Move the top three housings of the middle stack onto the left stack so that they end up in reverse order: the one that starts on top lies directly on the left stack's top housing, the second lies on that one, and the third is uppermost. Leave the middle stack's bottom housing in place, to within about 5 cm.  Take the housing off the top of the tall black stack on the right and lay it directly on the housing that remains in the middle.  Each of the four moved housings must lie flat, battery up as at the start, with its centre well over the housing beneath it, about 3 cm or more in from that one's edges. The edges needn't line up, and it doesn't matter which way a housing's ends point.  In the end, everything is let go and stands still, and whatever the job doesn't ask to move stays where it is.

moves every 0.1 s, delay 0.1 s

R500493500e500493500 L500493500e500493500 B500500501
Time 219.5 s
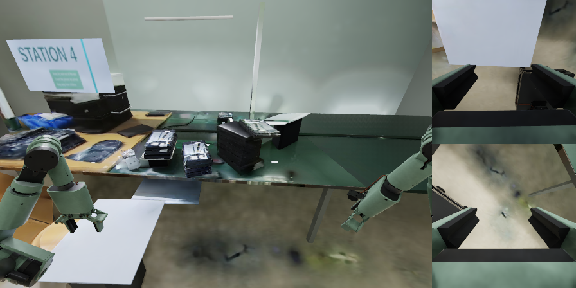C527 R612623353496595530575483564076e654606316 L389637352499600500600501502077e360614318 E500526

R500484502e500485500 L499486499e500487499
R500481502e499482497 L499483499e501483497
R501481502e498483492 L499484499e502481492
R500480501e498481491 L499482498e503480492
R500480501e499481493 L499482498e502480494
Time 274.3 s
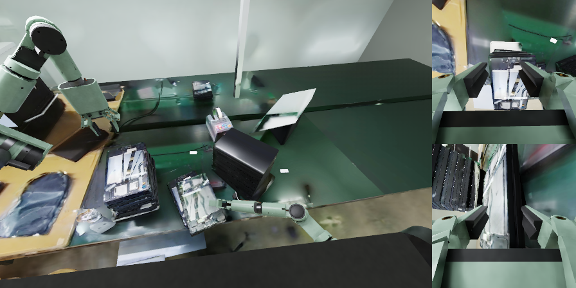C548 R493689330416546528552583520051e607641241 L393617372500600500594500534051e354578325 E494548

R508506504
R511499505
R514494506
R515485507
R514475507
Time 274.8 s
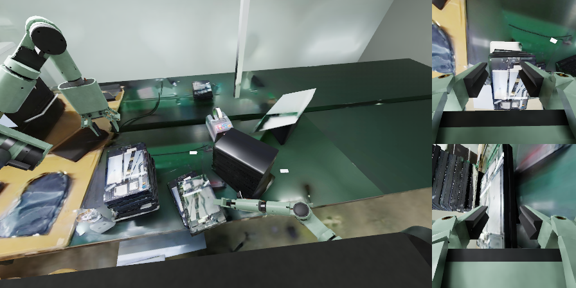C548 R498688332416546528552583521051e610641243 L393617372500600500594500534051e354578325 E494548

R514470506
R513470505
R510477504
R507485503
R503493502
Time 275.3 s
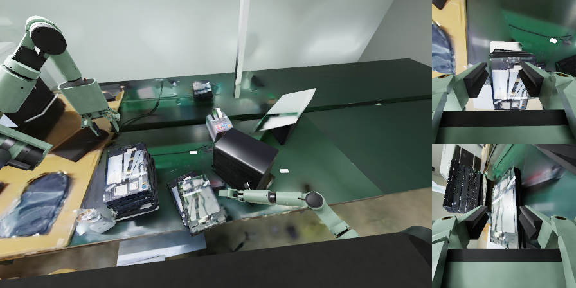C548 R504674335415545528551583521051e615640244 L393617372500600500594500534051e354578325 E494548

R501497501
hold
hold
hold
hold
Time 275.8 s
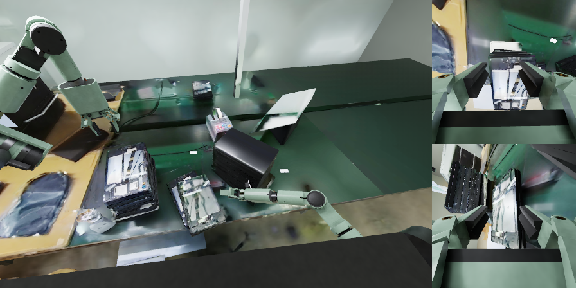C548 R504673335415545528552583521051e616640244 L393617372500600500594500534051e354578325 E494548

hold
hold
hold
hold
hold
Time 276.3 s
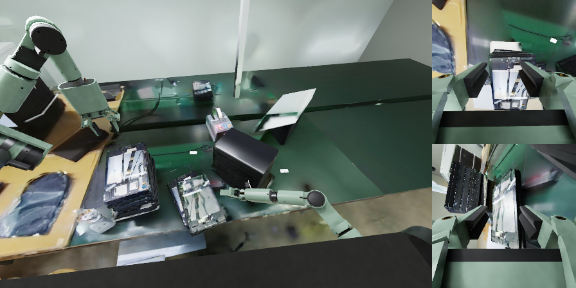C548 R504673335416545528552583521051e616640244 L393617372500600500594500534051e354578325 E494548

hold
hold
hold
hold
hold
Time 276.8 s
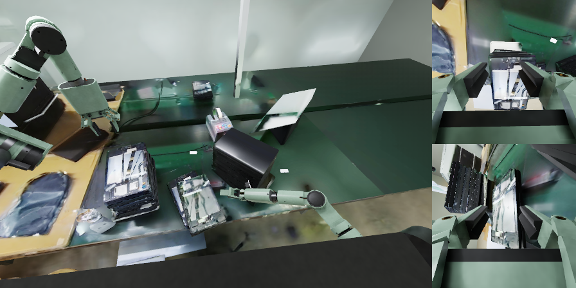C548 R504673335416545528552583521051e616640244 L393617372500600500594500534051e354578325 E494548

done
